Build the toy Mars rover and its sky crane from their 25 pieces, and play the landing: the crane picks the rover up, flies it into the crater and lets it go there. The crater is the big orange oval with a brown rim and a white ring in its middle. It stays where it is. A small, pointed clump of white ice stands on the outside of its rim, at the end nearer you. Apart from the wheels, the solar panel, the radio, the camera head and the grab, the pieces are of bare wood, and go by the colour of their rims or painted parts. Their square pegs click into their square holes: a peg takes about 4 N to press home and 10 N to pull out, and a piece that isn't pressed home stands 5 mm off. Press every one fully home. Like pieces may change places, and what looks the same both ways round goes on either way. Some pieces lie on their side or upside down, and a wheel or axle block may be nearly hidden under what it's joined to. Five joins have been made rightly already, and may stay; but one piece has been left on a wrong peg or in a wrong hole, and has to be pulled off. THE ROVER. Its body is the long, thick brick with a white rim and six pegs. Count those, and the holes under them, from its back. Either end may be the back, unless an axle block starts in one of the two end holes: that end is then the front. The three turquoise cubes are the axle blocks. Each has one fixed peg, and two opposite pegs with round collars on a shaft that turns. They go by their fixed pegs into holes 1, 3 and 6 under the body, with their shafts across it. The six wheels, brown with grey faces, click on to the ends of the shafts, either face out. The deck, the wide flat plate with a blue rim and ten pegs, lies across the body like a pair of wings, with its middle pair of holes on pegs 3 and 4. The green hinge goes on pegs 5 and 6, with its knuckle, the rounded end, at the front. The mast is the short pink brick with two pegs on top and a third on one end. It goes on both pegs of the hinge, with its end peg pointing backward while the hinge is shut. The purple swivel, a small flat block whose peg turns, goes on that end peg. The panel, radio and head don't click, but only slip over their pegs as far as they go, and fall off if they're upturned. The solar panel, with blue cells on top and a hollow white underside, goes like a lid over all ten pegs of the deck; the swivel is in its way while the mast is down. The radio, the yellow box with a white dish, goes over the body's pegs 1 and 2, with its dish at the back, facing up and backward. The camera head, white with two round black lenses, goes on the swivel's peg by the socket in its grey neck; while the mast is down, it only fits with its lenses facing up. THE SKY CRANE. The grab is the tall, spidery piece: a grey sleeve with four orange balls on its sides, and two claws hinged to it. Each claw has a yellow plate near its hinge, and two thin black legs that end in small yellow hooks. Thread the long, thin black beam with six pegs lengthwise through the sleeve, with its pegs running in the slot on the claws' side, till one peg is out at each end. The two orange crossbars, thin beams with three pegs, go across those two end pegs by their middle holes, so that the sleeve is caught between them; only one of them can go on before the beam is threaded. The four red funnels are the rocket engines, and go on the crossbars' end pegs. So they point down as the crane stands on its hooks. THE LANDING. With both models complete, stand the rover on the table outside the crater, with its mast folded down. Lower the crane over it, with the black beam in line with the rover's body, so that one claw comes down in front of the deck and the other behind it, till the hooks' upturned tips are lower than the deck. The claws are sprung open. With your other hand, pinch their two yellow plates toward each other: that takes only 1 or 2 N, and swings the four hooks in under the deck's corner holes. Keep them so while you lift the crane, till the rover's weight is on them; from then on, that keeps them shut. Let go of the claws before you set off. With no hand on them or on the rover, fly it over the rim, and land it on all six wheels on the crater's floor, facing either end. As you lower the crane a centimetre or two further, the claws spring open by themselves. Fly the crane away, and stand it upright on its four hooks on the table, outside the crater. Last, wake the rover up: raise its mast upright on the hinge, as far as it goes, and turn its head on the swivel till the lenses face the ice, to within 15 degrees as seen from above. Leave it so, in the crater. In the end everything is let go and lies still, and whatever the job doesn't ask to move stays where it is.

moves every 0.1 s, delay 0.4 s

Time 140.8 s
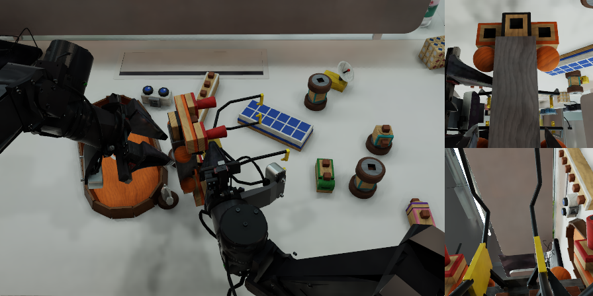C553 R490640351475501597500600499054 L473634347569570517475501597050

L505508504
L504508503
L503505502
L501503502
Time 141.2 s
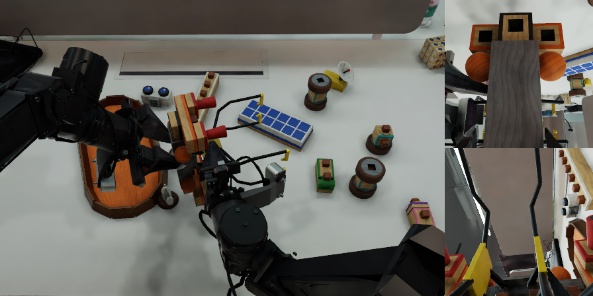C553 R490640351475501597501600499054 L476638348569570517475501597050

L501502502501499502477
L501502502501499502477
L501501501501500501486
L501501500500500501488
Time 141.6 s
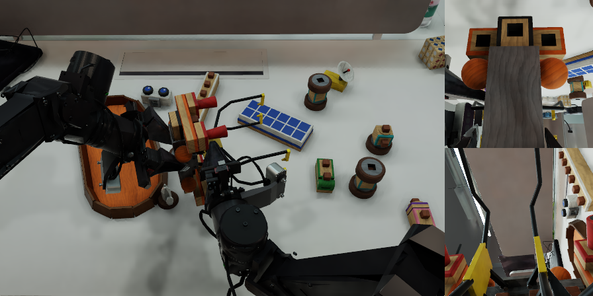C553 R490640351475501597501600499054 L477640349569570517475501597050

L501501500500500501488
L501501500500500500488
hold
hold
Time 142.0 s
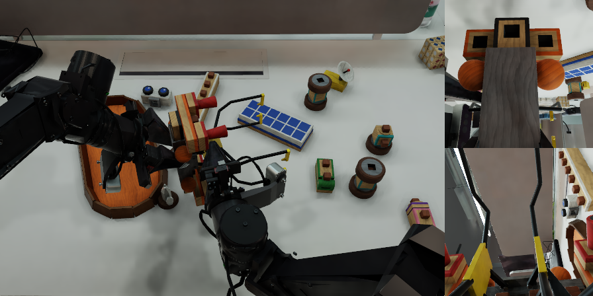C553 R490640351476501597501600499054 L477640349568571518474500596040

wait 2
R499500499500499500535
R499500499500499500535
R499501499500500500525
R501502500500501500506 L500496501
R505501489 L499497501
R508501478500502500500 L499497501
R513502464499502498500 L491487501507502502490
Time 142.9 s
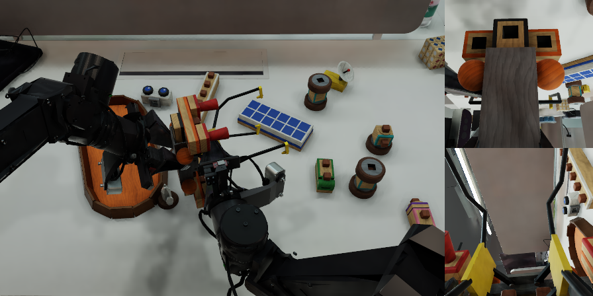C553 R489640351474500597500600500084 L478641349567572518473501596040

R517506457498502496500 L483477502512504504490
R524510463497501487468 L472459502520508509490
R529513473497500480469 L464447503525510512490
R540518488495500468481 L459442500528512516490
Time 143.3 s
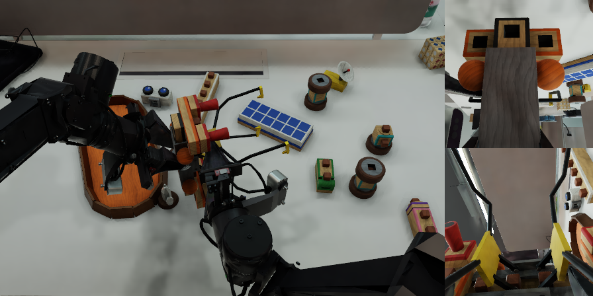C553 R490639345474499596499600501087 L478641349567572518474500597040

R546523496492499459500 L457444498528514519490
R554526500488497451500 L453456498528515523490
R557530499485495446500 L450467499528515525490
R561531498481494446500 L443482500528517531490
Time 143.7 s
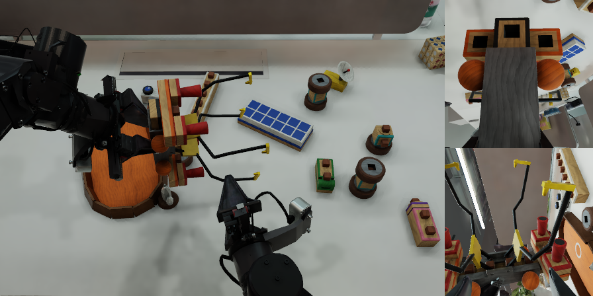C553 R499639332472503596512599500058 L467627350561574529485475596040

R563530496478493447500 L439490502529518536490
R565526495473492451500 L435496502528520541490
R566525494470491455500 L433497504526520544490
R569526491465490461500 L434504506522520546490
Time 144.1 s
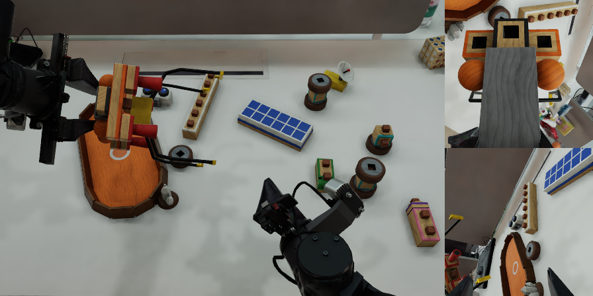C553 R518642333477526594561579493057 L449612350546577545513444582040

R571527489461490465500 L436511507518519546490
R571530488459489474500 L439525507513517545490
R570535486458489481500 L441532507510516544490
R562536484462490491500 L448530507507513539490
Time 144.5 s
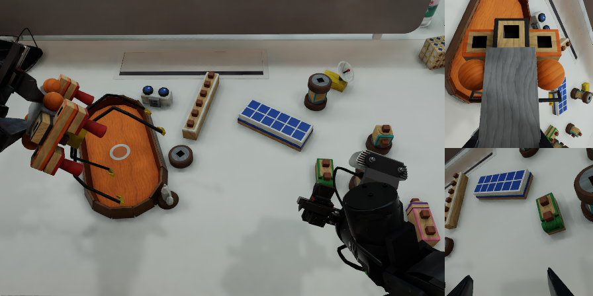C553 R544646335495563577595526485057 L423613349518577561564444552040

R553535484466491497500 L454524508506511534490
R541529486473493502500 L469520509506507523490
R534525487478494504500 L480521508505503515490
R523518487483496505500 L489515507505501508490
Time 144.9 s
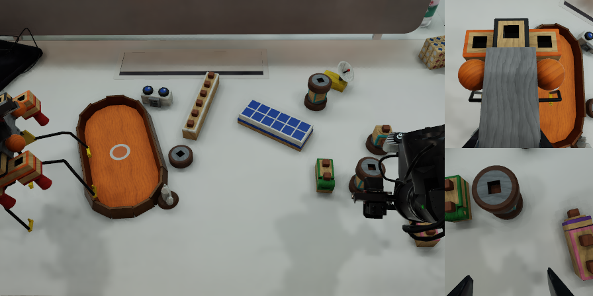C553 R567653335507588548599498489057 L405626348496576564591476534040

R516515487486497505500 L492509507505499505490
R507510488491498503500 L494503504503498503490
R501507489493499502500 L495503501
R499505490494500501500 L496503499
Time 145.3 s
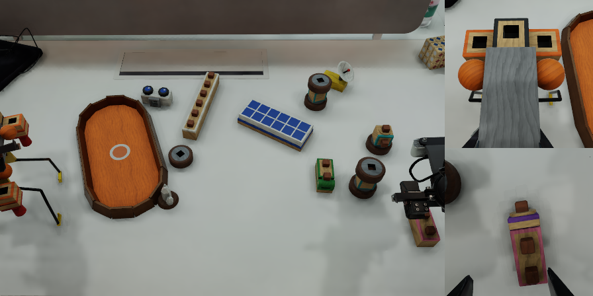C553 R583661334504597523600497497057 L395638348485573567597498524040

R499505490494501501500 L495503499
R500505489495501501500 L495503498499498501540
R500505489495501501500 L495503498499498501540
R500505491496501501500 L496502499499498501530
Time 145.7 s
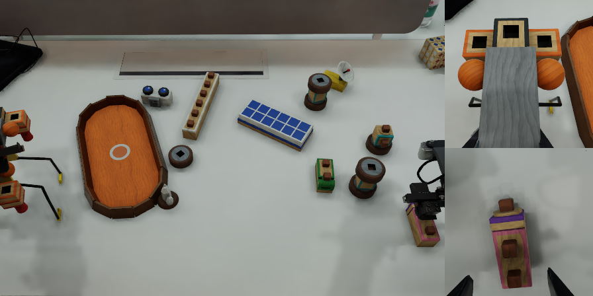C553 R586663334500598518600499501057 L395638350484570570597499523040

R500503495 L498501500500499501510
R500502497
hold
hold
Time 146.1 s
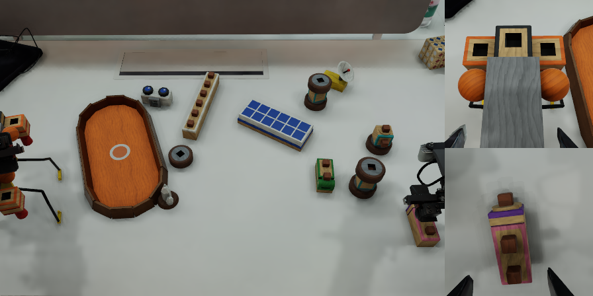C553 R586664332500599515600500500057 L395639350483570569597500524077

hold
hold
hold
hold
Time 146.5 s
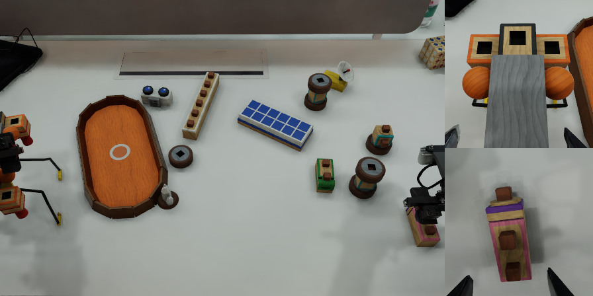C553 R586664332500599513600500500057 L394639350482570569597500524078

hold
R499511501 L502491492
R499521503500501499500 L504483484
R499527506 L509477480500501500478
R500526508 L513476481499502500478
R501520507 L520478494500505500486
R502514506 L527481506500507500500
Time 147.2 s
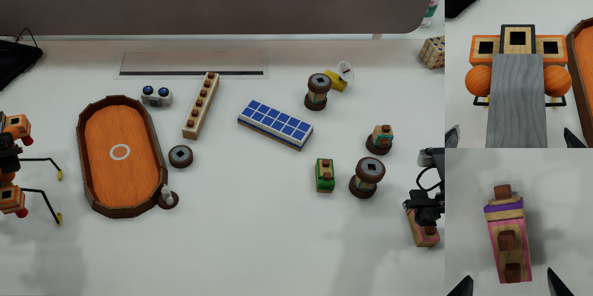C553 R586668331499599512600501499057 L395636348482569570597500524078

R502506505 L538479520501510500500
R501502504 L546476527502512500500
R501500502500500499462 L553477533504514500500
R501500502500500499462 L555481535505514500500
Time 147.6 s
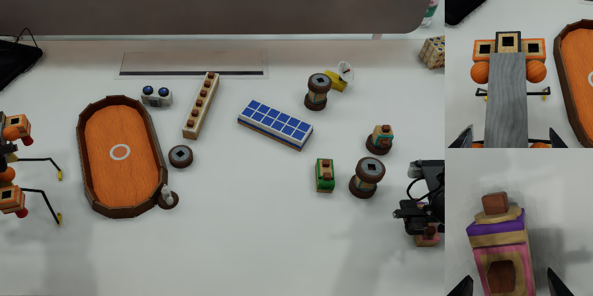C553 R586676332499599512600501499057 L400628345485568571598501521057

R501500502500500499475 L556489537505512500500
R501500502500500499488 L557493538506511500500
R501500502500500499488 L557496539506510499500
R500500501500500499488 L557496539506510499500
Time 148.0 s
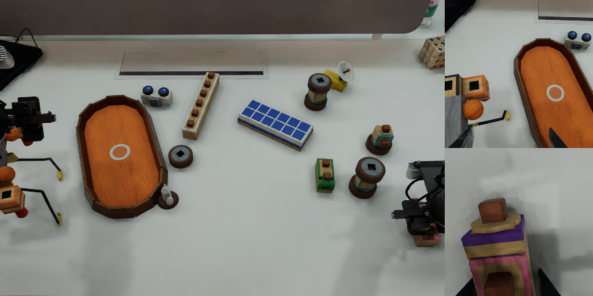C553 R586677333500599512600501499032 L421618358499565576600501501056

R500500501 L550502535506507499500
L544508531505506499500
L535522526504504499500
L531533523504503499500
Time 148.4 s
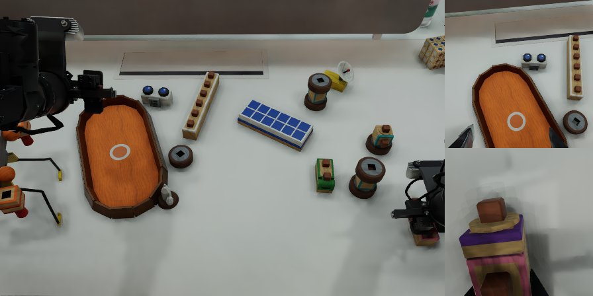C553 R586677333500599512600500499031 L440618371510560579599501488056

L528547520504502499500
L528555520504502499500
L527557520504502498500
L527555521505502498500
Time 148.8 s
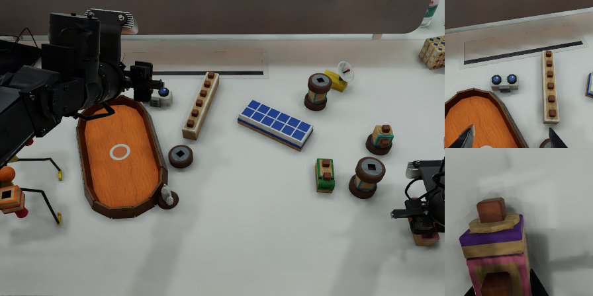C553 R586677333501599512600500499031 L457626383517556581598501479056

L525548520505502498500
L523543518505502498500
L519534515504501499500
L516528513503501499500
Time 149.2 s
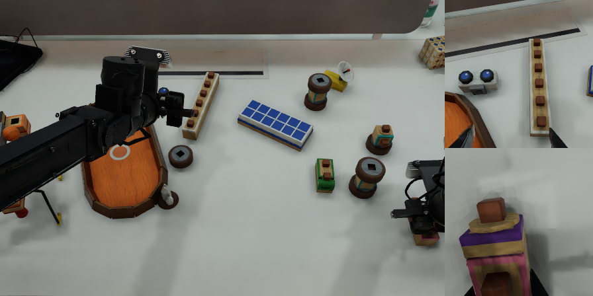C553 R586677333501599512600500499031 L467650390520554582597501476056

L512517510503500499500
L508511508503500498500
L505504505
L503499503
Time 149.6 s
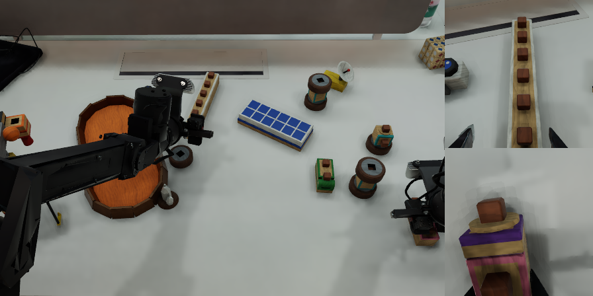C553 R586677333501599512600500499031 L474665394522552583596501474056

L502497502
L502497502
L501497502
L501498501
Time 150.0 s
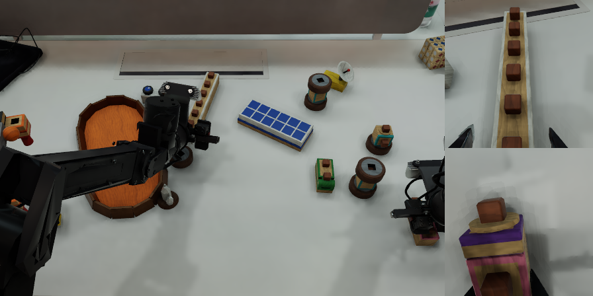C553 R586677333501599512600499499031 L476670396523550583596500474056

hold
hold
hold
hold
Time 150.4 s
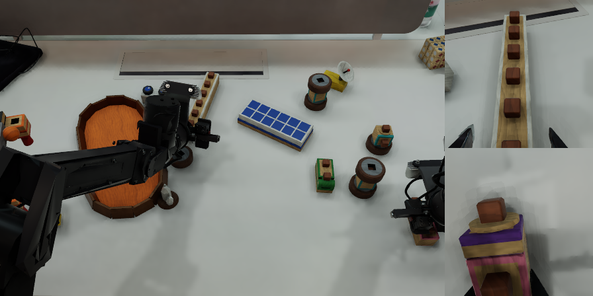C553 R586677333501599512600499499031 L476669396523550584596500474056

R500487499 L501505509
R500474499501499500490 L503511518
R493467496 L503516521
R487467493500498501490 L503517520
R470470486498495501490 L503512515
R459471482498493501490 L502509511
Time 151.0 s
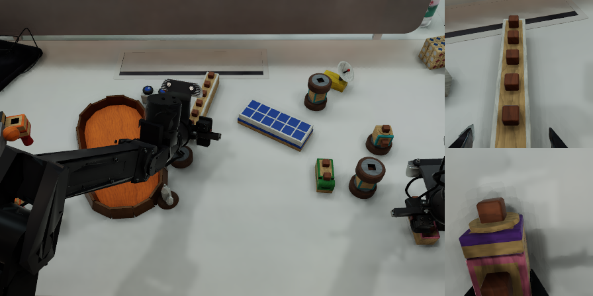C553 R586674334501599513600499499031 L478670400523548585596500474056

R450473482498492501490 L500505505
R450474485498492501490 L499504502
R451481498498495501490 L500502499499501501463
R453488510499498500490 L500502499499501501463
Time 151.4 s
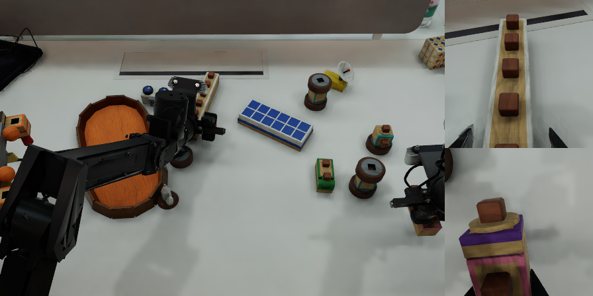C553 R579664331500599513600499504031 L479675406523548585597500474056

R458496524499503499490 L500502499499501501476
R461500532499506499490 L499502499499500501488
R476505542499510499490 L499502499499500501488
R489508548499513499490 L499502499499500501488
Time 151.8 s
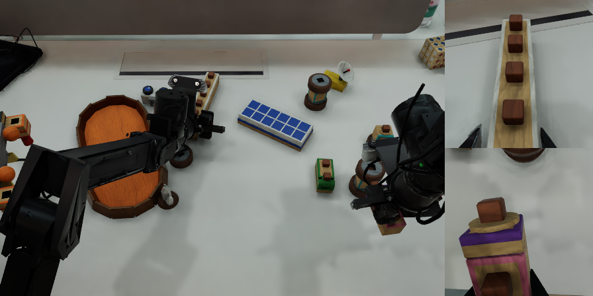C553 R557655330498599513599501515031 L479675407523548584597499474031

R500510549499514499490 L499502499
R504510547500514499490 L499502499
R505511534500511499490 L499502499
R504512522500508499490
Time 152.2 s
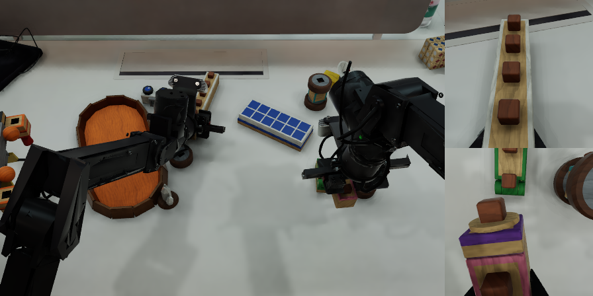C553 R545656344499599512600500508031 L479675407523549584597500474031

R502512509499504500490
R502513502 L499502499
R502507500
R502502499
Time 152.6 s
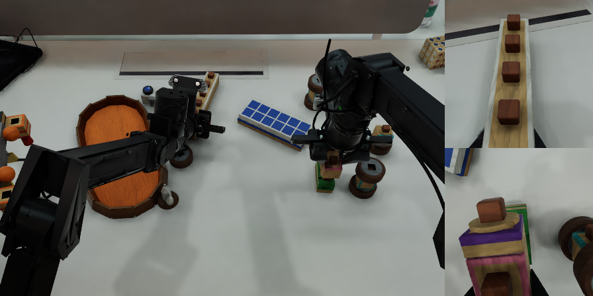C553 R545662361502599512600499492031 L479675407523549584596500474031

R502498500
R502498499
R502498499
R501498499
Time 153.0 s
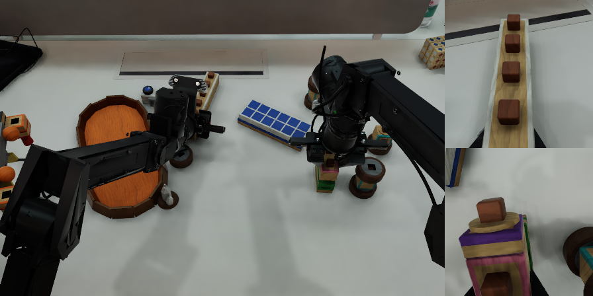C553 R545666362502599512600499491031 L479675407523549584596500474031

R501498499
R501498499
hold
hold
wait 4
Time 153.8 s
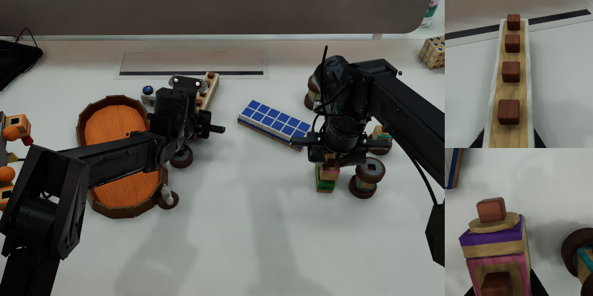C553 R545666362502599512600499490031 L479675407523549584596500474031

R499500500
R499500499500500502490
R499501499
R500502501
R500503502
R500503502
R499504502
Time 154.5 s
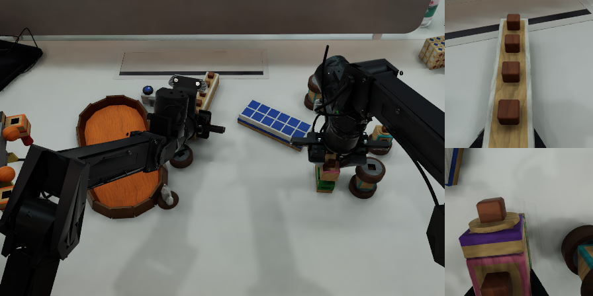C553 R545666361501599511600500490031 L479675407523549584596500474031

R500505501
R500505501
R500503500
hold
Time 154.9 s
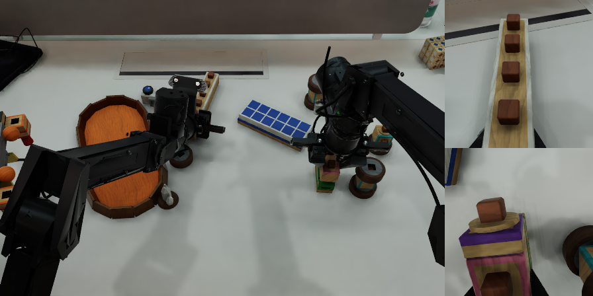C553 R545667361500599511600501490031 L479675407523549584596500474031

hold
hold
hold
R499508496498500499490
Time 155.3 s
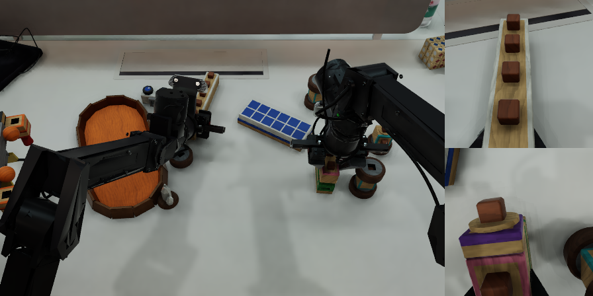C553 R545668361500599511600501490031 L479675407523549584596500474031

R499516490496499497490
R500519488494499497490
R500522485492500498490
R501520485491500499490
R501518486492500499490
R500516486492500499490
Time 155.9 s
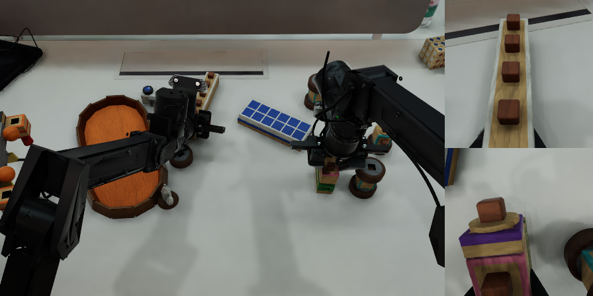C553 R545668361501599513600500491031 L479675407523549584596500474031

R500516487492500499490
R501509493496500499490
R501501499499500499490
R500500501500500499490
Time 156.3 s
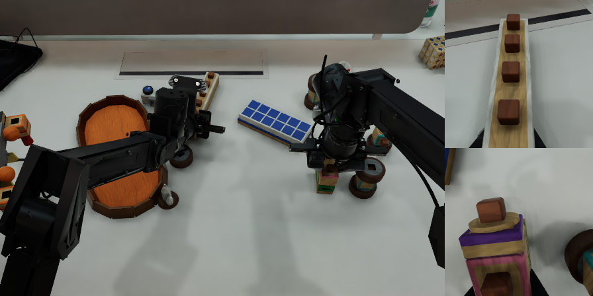C553 R545669361502599513600500490031 L479675407523549584596500474031

R500500502501500500490
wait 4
R499500501501500499524 L500500501
R499499501501500499524
R500499500500500499517
R500500499
R501488497 L501486500
R501477494 L501473500
R496465489501496501500 L503464493498500496490
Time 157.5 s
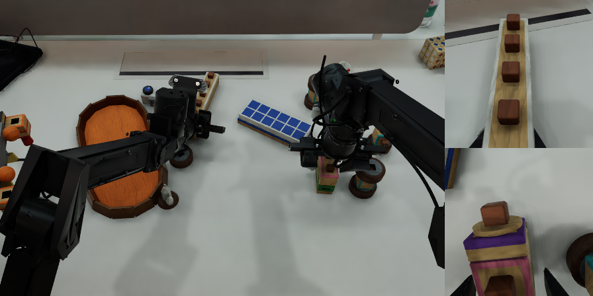C553 R545669362502599514600500491054 L479675407523549584596500474031

R492458485504493503500 L507456489498501491490
R484461482512486506500 L514449475492500481490
R479468480517480507500 L520445463487500474490
R472474481525474508500 L524445449480498468490
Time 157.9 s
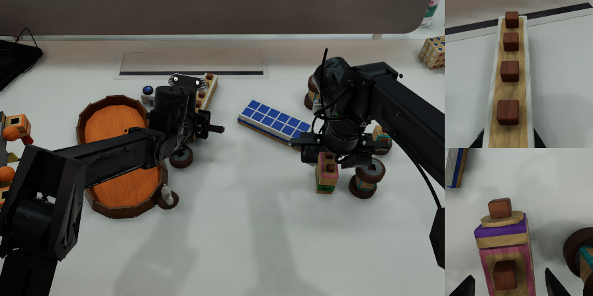C553 R545663361501599515600500491054 L477674404521555581597501474031

R468474482531470509500 L526449441474496465490
R466480481535468508500 L526457435468493465490
R465485483537468507500 L526462433464491466490
R465491483538469506500 L526466432461489469490
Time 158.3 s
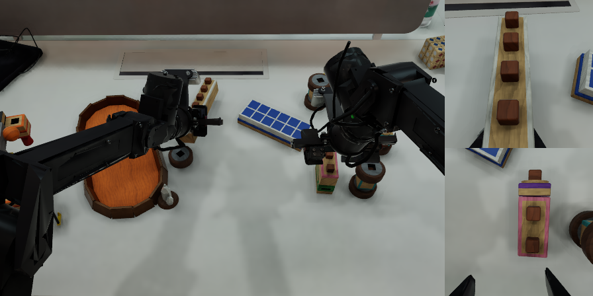C553 R540650354490595530599507509054 L480664392530564570595479479031

R465491483539470505500 L526466431459489472490
R465489482541472504500 L524465437460489476490
R465487481542473503500 L523463442462489479490
R468487482540477503500 L520466454469490484490
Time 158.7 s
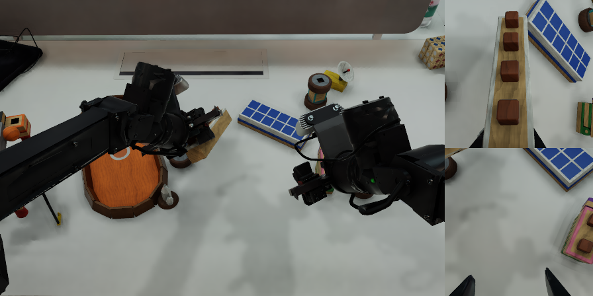C553 R528646343461571559585503553054 L488653363551576540578440515031

R471486483538480503500 L519467462475492486490
R477487486533484502500 L515472475483495489490
R481489488528487502500 L513475483488497491490
R486491491521491502500 L511479493496499492490
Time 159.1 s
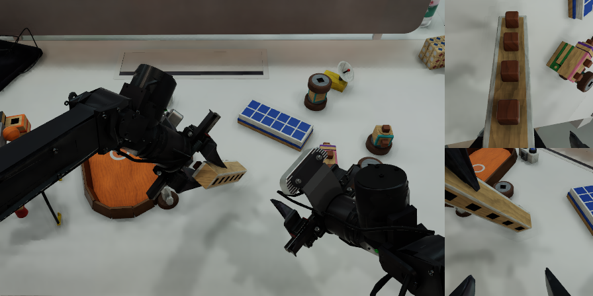C553 R518646335439542567566480572054 L493646342562578512562443554031

R489493493515494501500 L510482499501500492490
R494495496508497501500 L509484503504501493490
R497498498504498500500 L509484504504501493490
L509484504504501493490
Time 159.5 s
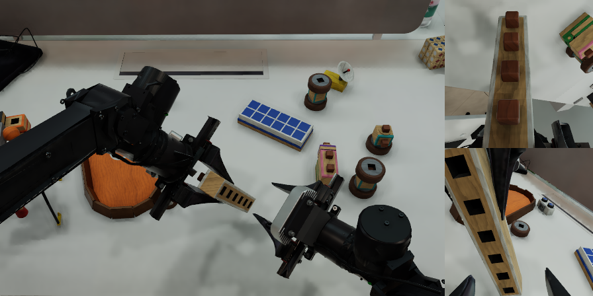C553 R510643330425515565553455572054 L496642332566575499553455572031

R499502499 L509484504504501493490
R499502500 L507487504504501495490
R499502500 L505492503503501497490
L503496501
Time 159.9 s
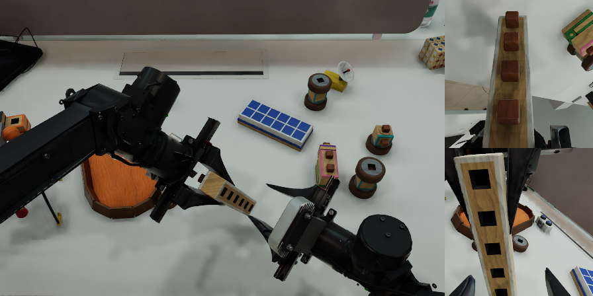C553 R508641328423507563551448568054 L496641331567574498552455573031

L501498500
hold
hold
hold
